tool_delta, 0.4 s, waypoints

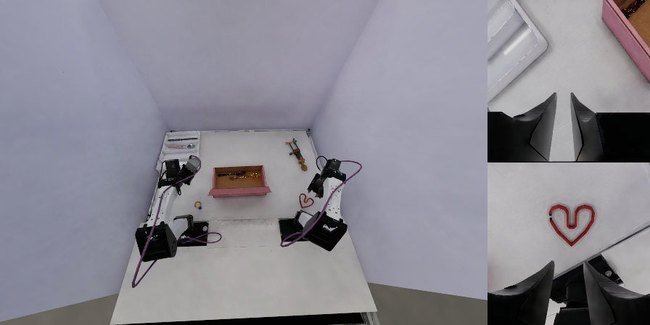R 396 823 332, 15 96 22, 81 1 -58, 36. L -301 825 437, 23 69 69, 82 24 -52, 16. Camera 957, 1 84 54, 100 -1 0

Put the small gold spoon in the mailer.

R500500500500500500501 L415417452539490454501
